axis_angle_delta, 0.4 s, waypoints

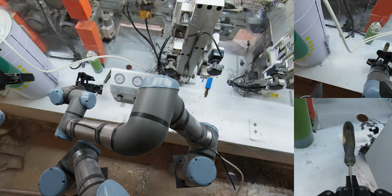R 496 165 66, 49 -41 -77, -48 -86 15, 6. L 373 368 420, 47 -2 -88, 2 -100 4, 88. Camera 39 -81 994, 37 -2 -93, -7 -100 0

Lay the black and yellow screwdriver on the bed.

right position: -0.3 0.1 1.0; rotation: 0.43 0.50 0.75 0.9; gripper: 0.0
